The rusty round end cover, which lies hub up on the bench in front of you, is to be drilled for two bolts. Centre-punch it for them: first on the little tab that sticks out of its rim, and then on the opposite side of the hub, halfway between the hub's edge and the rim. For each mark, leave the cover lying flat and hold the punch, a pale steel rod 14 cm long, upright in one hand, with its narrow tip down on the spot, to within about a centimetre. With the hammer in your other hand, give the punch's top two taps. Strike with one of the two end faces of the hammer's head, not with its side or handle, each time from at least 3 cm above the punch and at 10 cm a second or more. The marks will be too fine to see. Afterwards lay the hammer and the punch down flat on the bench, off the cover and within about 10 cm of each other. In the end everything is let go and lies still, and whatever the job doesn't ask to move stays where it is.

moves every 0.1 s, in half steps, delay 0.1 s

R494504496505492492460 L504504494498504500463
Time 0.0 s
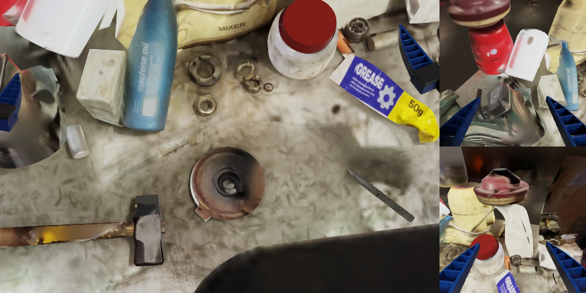C575 R570660342461527588592502540102e587651215 L415662322511558580599503484102e431656216

R491508491507486482460 L509510491498508502463
R483522481514472465460 L517522479496516504477e463486459
R474528472523458451476e557470492 L526530470494522506495e451480447
R474538466524454443489e556470498 L527540460489524507500
R472542464524452439500 L531540462490526505500
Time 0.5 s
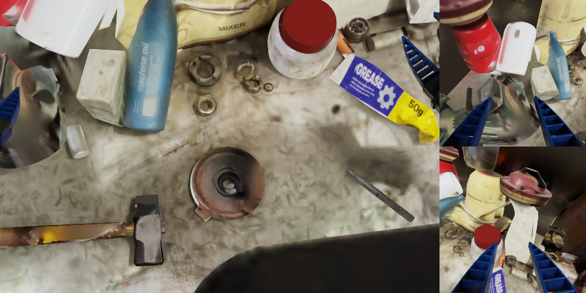C575 R565663338448527581574468559047e594647215 L420666318519561577596506471066e425654210

R468538466524450441500 L533538462490526505500e459474459
R470536466524450441500 L531538462492526505500e451468457
R472534464526450444500 L531542458489526507500
R476536462528450444500 L531540460490526505500
R485542457528446446500 L533536462492526505500e463470477
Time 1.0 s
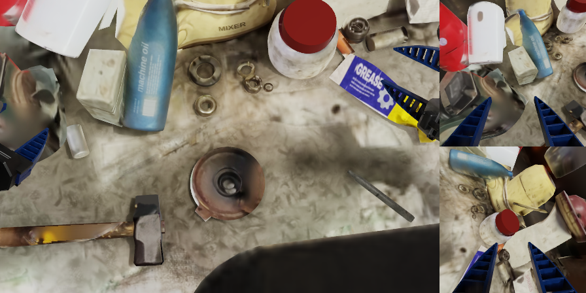C575 R557674327434545560506423564046e604641218 L430675307535569564584508446065e416648202

R491546453528444448500 L531538462492526505500e457464477
R499550452526444448500 L531542458490528505500
R501552450526444448500 L531538462490526505500
R501550450528444448500 L531536462492526505500
R499548450528444448500 L533536462492526505500e468472498
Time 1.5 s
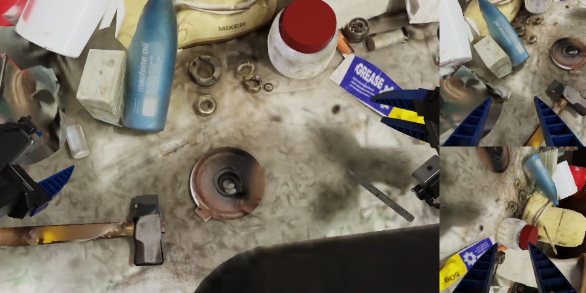C575 R556687315435566539440425527046e611636220 L438684298545575549567508426065e410643199

R504548446525442450500 L533538460490526505500e464468502
R510548445521440451500 L531538458489528507500
R522550443517438453500 L533536462492526505500
R530548444515436453500 L532534466494526506500
R538548444513436453500 L532534464492528505500e477482518
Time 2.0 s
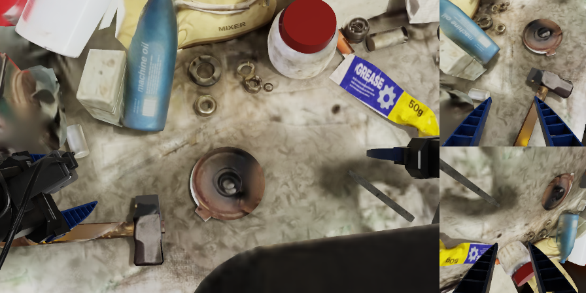C575 R560698303451584524413456476046e617630222 L446693289550580533549505413065e405639201

R538546442513436453500 L530534466492528505500e472478524
R536544444511438455500 L528534466492526505500
R532542444509440458500 L530532466492524505500
R523530461508456470500 L522522477496518506500
R514520471503472482500 L513514487498512504500e485486517
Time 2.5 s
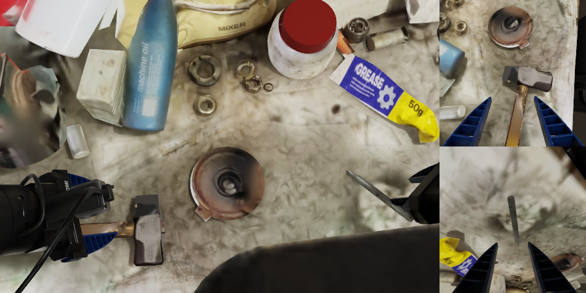C575 R571710290478596515430495428046e621624224 L454701280552584516528500404065e402637205

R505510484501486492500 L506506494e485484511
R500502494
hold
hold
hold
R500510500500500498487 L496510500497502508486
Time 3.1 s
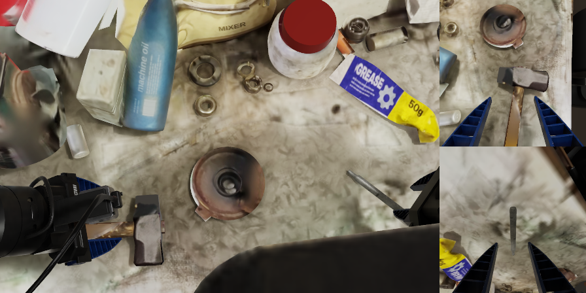C575 R572711288482597514437500422046e622623225 L455703278551585513524500403065e400636208

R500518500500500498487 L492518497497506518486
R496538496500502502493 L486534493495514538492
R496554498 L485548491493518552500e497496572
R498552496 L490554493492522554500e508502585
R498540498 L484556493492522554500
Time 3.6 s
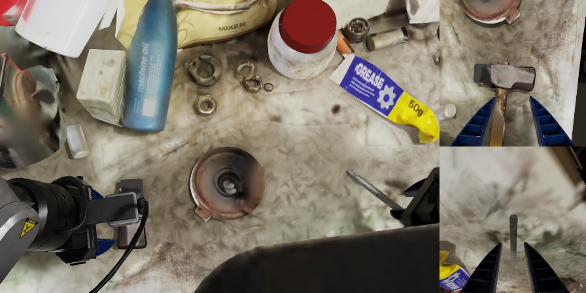C575 R572721287482597515437500422034e619627224 L450713276519598503514501401052e402637219

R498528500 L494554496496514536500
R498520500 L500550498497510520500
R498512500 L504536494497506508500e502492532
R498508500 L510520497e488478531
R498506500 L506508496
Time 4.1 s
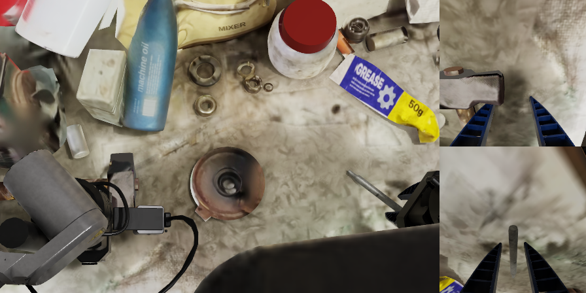C575 R572725287482597514437500422034e618629224 L449723276500600500507501400052e406639229

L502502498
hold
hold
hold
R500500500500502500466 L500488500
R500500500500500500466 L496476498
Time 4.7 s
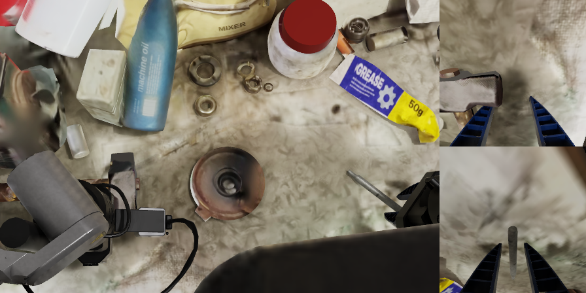C575 R572725287482597515437500423019e617629224 L449723275500600500506500400052e403636231

R498500500500500500480 L485456509506498500500
R500500500500500500488 L477442518510498501500e459442515
R500500500500500500488 L465456550516498501500e462440524
R500500500500500500488 L454474583522500503500
L461506580520498503500
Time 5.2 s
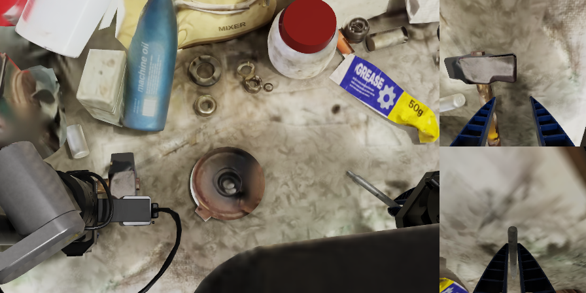C575 R571725287482597515437500422012e617630224 L444714283500600509507509401052e398628233

L467530568516498503500
L481544537506500500500
L491548515
L498536506
L500522502
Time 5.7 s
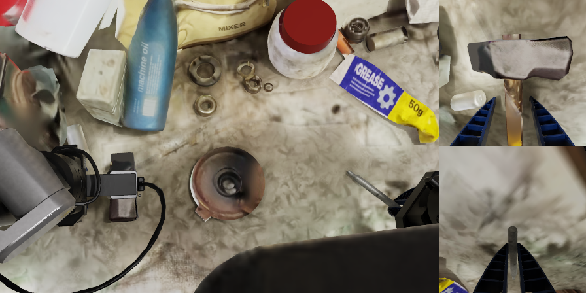C575 R571725287482597515437500422012e617630224 L438722294500599517508517402052e400630235

L500510500
hold
hold
hold
L500502498500500502460
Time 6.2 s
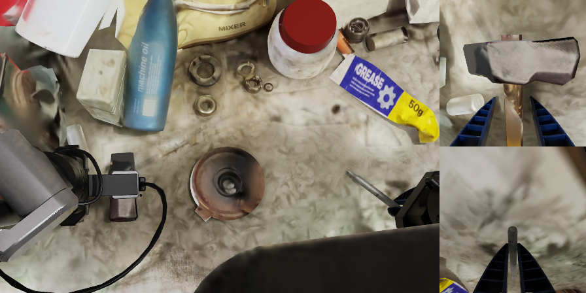C575 R571725287482597515437500423012e617630224 L438723295499599517508517402052e401631235

L500500498500500502460
L500500500500500500462
L500498500500500500473
L500498500500500500473
L500500500500498500473
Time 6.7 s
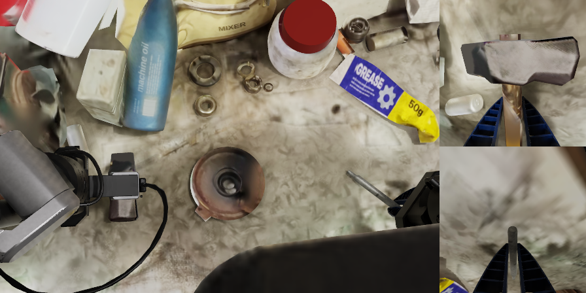C575 R571725287482597515437500423012e617630224 L438724294499599517507517402027e401631235

hold
hold
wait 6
R496486500500506504490 L504488498500500498490
R494470502500512506490 L510478495498498494490
R486442503499522514490 L527456490497494488490
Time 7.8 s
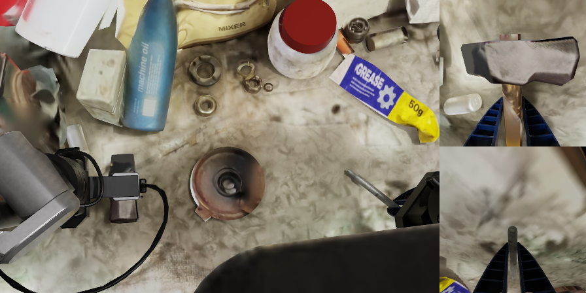C575 R571723287481597515433498426012e618629223 L439722293500599516509516402027e400630234

R476424504499532522490 L537438486495494484490
R453428509494544532490 L557430480497500480490
R433438512489552539490 L570430475500504476490
R415448516485558545490 L587432466498508472490
R407456518483560549490 L589432464500510472490e486476499
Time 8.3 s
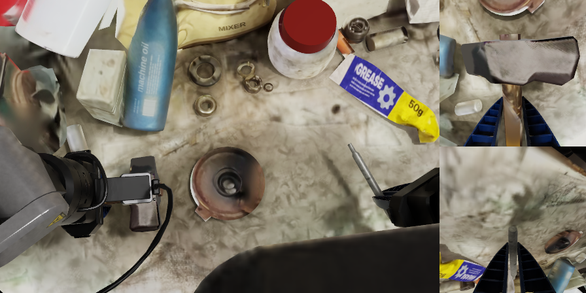C575 R558708289462590519414473456012e617628217 L453708287517598512512510401027e396626233

R403460513479558549490 L590432472508518470490e484476493
R403460509473556548490 L588432478514524471490
R408460502465552550490 L583432486526532470490
R412458496458546551490 L581432493536538468490
R418460494454544551490 L553434512546536475490
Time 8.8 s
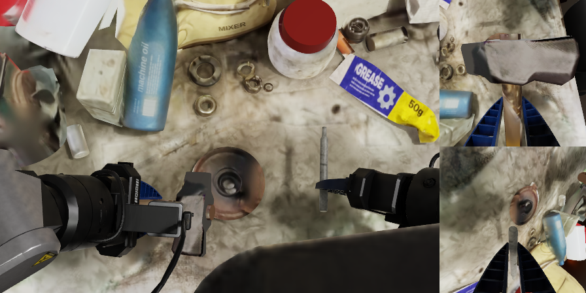C575 R534697291436573524428432515012e605639211 L475691281545588517494523403027e392621228

R420462493453544549490 L532432528551536481490
R420468491451540549490 L505434546557532490490
R421472487447538549490 L492432556561528492490
R421486485439532544490 L483444545559520488490
R419494484435526542490 L482454529555512482490e485456461
